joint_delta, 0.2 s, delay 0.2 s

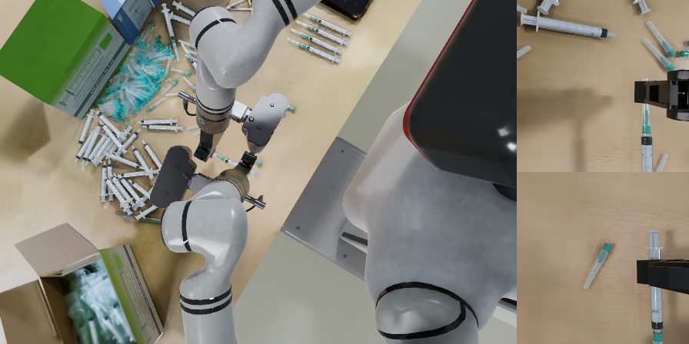R joints 85 116 -138 -47 -98 -60 55, 317 117 48, 0 31 -95, -8 95 31, 4. L joints -24 -96 118 112 126 87 -241, 234 110 55, 4 -31 -95, 8 -94 32, 18. Camera 182 154 754, 4 -8 -100, -85 -53 1

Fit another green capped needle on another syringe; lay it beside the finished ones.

R378372448284457491560496 L509586462556442561516499
